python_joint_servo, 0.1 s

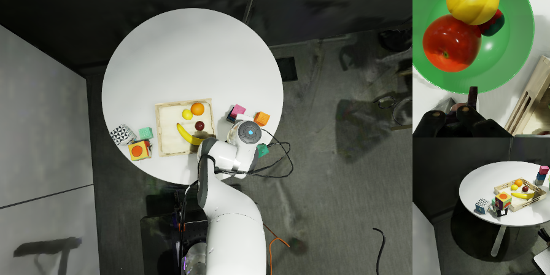R joints -19 22 -2 -126 3 147 -45, 515 -200 145, -2 0 -100, -38 93 1, 77. Camera 465 -69 1020, 10 -2 -100, -11 -99 1
arm.servo_j([-0.326, 0.376, -0.042, -2.203, 0.045, 2.574, -0.785])
arm.gripper.move(0.077)

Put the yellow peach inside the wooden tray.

arm.servo_j([-0.378, 0.318, -0.067, -2.280, 0.063, 2.604, -0.824])
